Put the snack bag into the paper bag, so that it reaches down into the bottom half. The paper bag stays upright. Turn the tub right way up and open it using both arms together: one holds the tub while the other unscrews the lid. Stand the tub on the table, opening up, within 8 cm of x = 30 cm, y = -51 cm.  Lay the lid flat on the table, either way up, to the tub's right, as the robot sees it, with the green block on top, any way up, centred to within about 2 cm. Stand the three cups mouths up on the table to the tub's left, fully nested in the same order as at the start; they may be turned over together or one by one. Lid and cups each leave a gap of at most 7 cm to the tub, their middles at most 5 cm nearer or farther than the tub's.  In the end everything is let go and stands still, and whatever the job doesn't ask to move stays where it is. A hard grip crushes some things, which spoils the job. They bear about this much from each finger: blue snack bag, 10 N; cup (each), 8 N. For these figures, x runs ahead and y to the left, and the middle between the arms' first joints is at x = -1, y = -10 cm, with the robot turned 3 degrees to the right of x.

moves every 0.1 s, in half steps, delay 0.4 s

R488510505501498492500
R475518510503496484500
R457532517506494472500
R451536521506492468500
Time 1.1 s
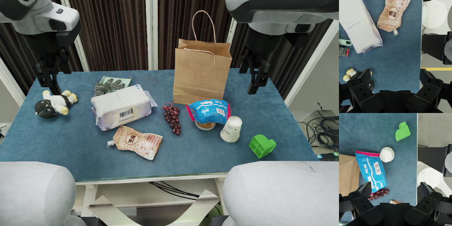C548 R555603369499600498502498400085e555518252 L428605367501600497503497400085e431518250

R448538523504492466500
R450538525504494468500
R452536525506494466500
R452534525506492466500
R452534523506492466500
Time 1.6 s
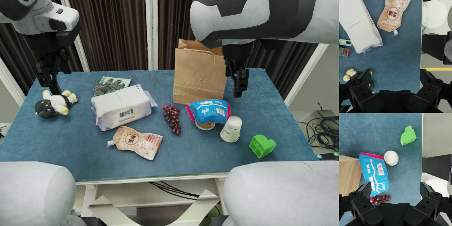C548 R546610372519598502507500400085e552517257 L428605367501600497503497400085e431518250

R452536525506494466500
R456540525506492464500
R456542527506492464500
R462546528506494464500
R468546526506494468500
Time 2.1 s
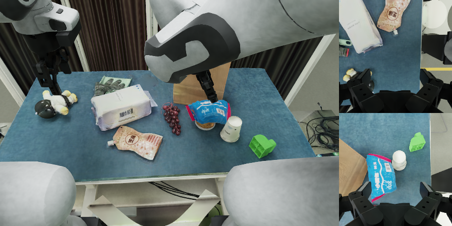C548 R533619377547588509515502401085e545513272 L428605367501600497503497400085e431518250

R479530519503496480500
R487522513503496484500
R491518511505496482500
R483530509503496482500
R487528509501498486500
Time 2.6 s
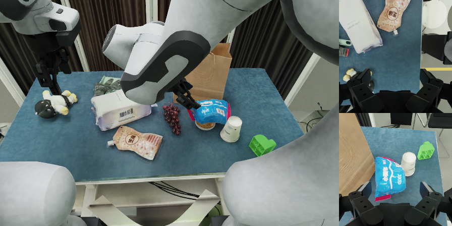C548 R523631382569570516522501402085e542513300 L428605367501600497503497400085e431518250

R495510512503498492500
R495506508502498494500
R496510504503498492500
R496516506503498492500
R494516506501498492500
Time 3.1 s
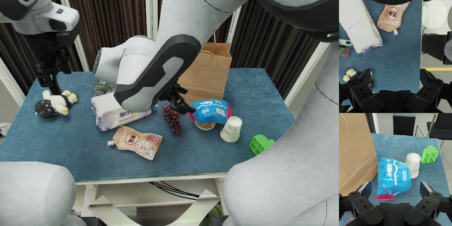C548 R521637385578560520525500403085e541518318 L428605367501600497503497400085e431518250

R496512506501498492500
R496506506502498494500
R498506504
hold
hold
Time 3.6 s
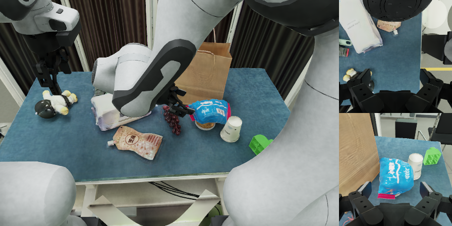C548 R520640385581555522527500404085e539521324 L428605367501600497503497400085e431518250

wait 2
R512512507
R525524512
R539538517500498500500
R545542517
R543538515
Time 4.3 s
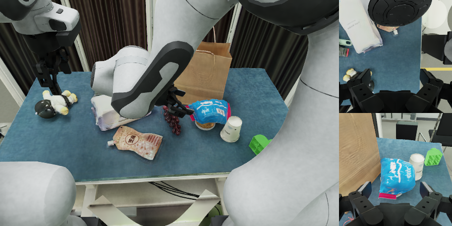C548 R520641386582553523527500404085e539523326 L428605367501600497503497400085e431518250

R537532514
R519518509
R518516507
R520516505
R524520506
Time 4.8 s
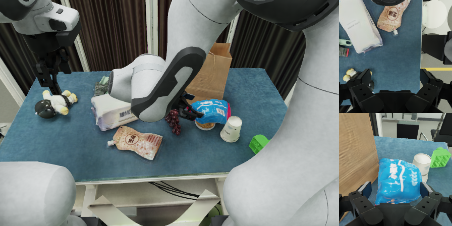C548 R530649390582552524528500404085e541524330 L428605367501600497503497400085e431518250

R520516505
R512510505
R512508505
R510508503
R510508503
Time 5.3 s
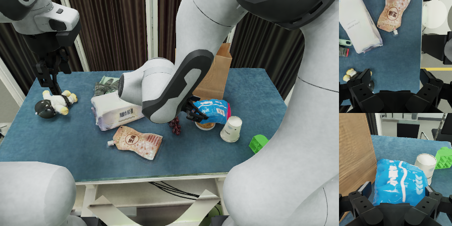C548 R536653392582553524528500404085e543525332 L428605367501600497503497400085e431518250

R510508503
R512510505
R510508505
R504506502
hold
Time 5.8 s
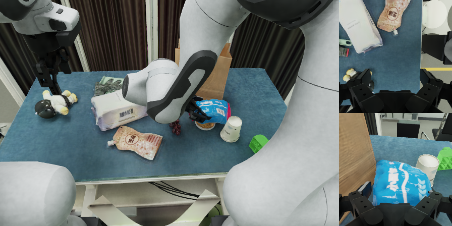C548 R539655392582552524528500404085e543526333 L428605367501600497503497400085e431518250

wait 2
R500502498500498502492 L494508502501498492500
R500502498500498500492 L486516503501498486500
R502500500500500500494 L471528508504498474500
L467534512504496468500
R494476500 L465538512504494464500
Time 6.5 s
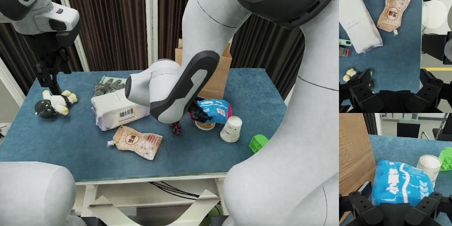C548 R540656393581553524529500404084e544526333 L428605367502600498504497400085e430518251

R488450495 L467538512504496464500
R474430496502504502500 L473532512504496468500
R466432496502506502500 L475526510502496474500
R462446498502506504500 L479520511501498478500
R454454501504510504500 L481518509503498480500
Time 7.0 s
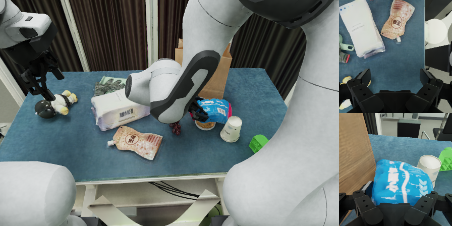C548 R540653393581553524529500404077e544525332 L421612368527596501507499400085e426516255

R446458500506512506500 L484518507501498482500
R436464504506514506500 L492508505501500490500
R436466504506514506500 L498502504
R440468504506516506500 L502498502
R440466504508514507500
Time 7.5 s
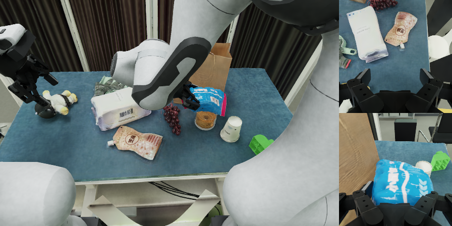C548 R530639393580556521522505403077e542520322 L415619370547588505510500401085e421514264

R438464502508514507500
R438464502506514506500
R438464504505514508500
R437466506505514508500
R438466502506514506500
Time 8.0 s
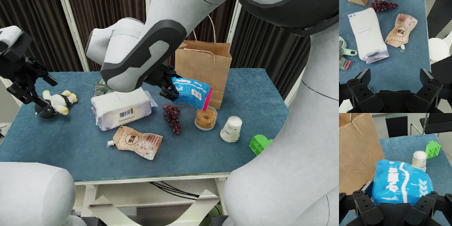C548 R513630394578560515509512401077e538522325 L414619371549587505510500400085e420513266

R440466502506514506500
R464478502504508504500
R472482502502506502500
R470484500502508502500
R460480501504508504500
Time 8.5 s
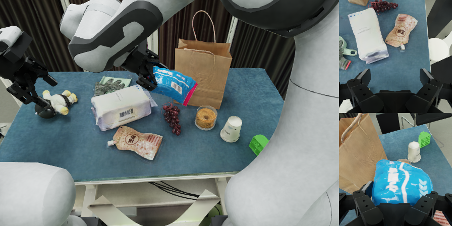C548 R497622395575566509495518402077e534525328 L414619371550587505510499401085e420513266

R472482502502506502500
R482488501502504502500
R484490501
R484488499502504502500
R486488497
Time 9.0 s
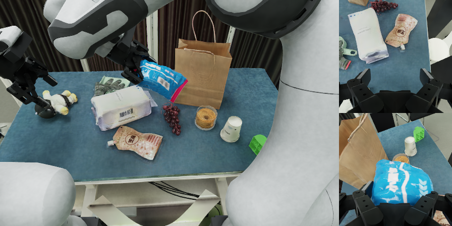C548 R489617396573568506488521403077e531528330 L414619371550587505510499401085e420513266

R486492499502504500500
R486492501
R484492501502502500500
R490492501
R498496500
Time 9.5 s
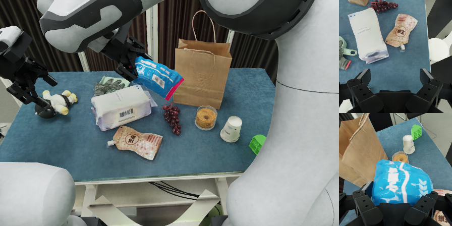C548 R485615396572569504484522404077e530529331 L414619371550587505510499401085e420513266

hold
hold
hold
hold
hold
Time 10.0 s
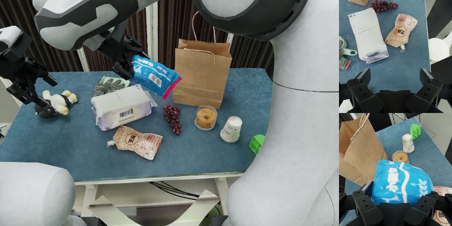C548 R483614397572570504483523404077e528530332 L414619371550587505510499401085e420513266

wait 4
R502486504502506504500 L522506503
R503472508505514508500 L542512507
R507452516509522515500 L561518512
R509444519513526517500 L563520514
R509440521515528517500 L565518514
R505442520515528517500 L565520514
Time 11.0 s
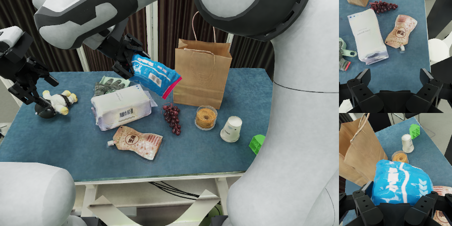C548 R483613397571571503480524405077e529529331 L416620371550586504510499400085e420513266

R505446520513530517500 L563520514
R507446520513530517500 L563522516
R509444521513528517500 L563520516
R507442518513528517500 L565520514
R505444518515530519500 L563520514
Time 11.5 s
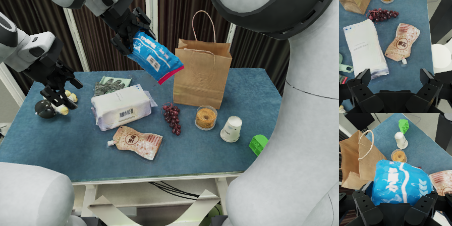C548 R485597402559581497453531417077e533525327 L433625374550587504510499400085e420513268

R507446520515530519500 L563522514
R507446520515528517500 L565522514
R507444520513528517500 L565522514
R509446523513528517500 L565520516
R514446525513528517500 L563520516
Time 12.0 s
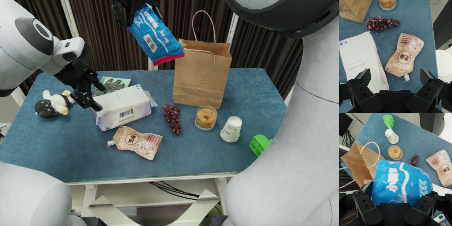C548 R487582408544590494428531438077e537522324 L450630377550587504510499400085e421512274

R524454526515528517500 L565520516
R532460524515528517500 L565520516
R549478523511524515500 L567520516
R555490524509520513500 L565520514
R559504522509518511500 L565520514
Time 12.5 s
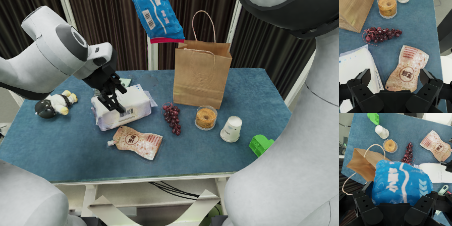C548 R490567414528596497410525464077e540519320 L467635380550587504510499400085e425511283

R559506520509516511500 L565520514
R561508516507514509500 L567522516
R561508518507514509500 L567522516
R561510518507514509500 L565520516
R559508518507514509500 L565520514
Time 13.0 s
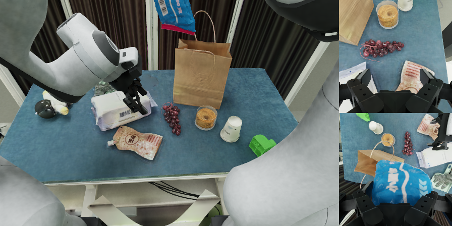C548 R503562420516599502402516486077e545516314 L484640383550587504510499400085e432511294

R561508518507514509500 L565522514
R559508520507514509500 L567524514
R561508520507512509500 L565526516
R559508518507512509500 L565526516
R553508515507512509500 L563528516
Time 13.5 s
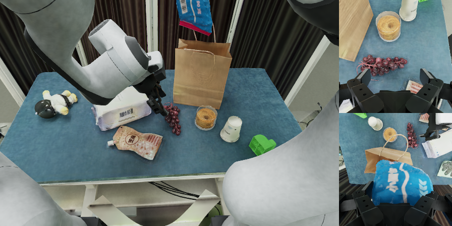C548 R520563424509599507400509500077e549513306 L500645386550587504510499400085e441514303

R547508513506510506500 L561528516
R526504508504506504500 L537518510
R506502504 L531516510
R496502500 L531514510
R498504500 L539518511
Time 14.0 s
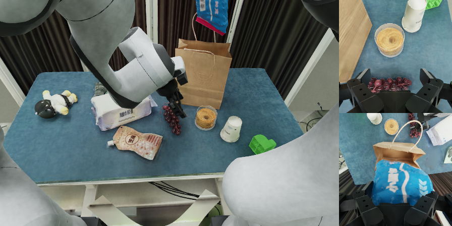C548 R535564429503599513401501512077e551512303 L517651389550587504510499400085e450518312

L530518508
L520512505
L516508505
L518510503
L518510503
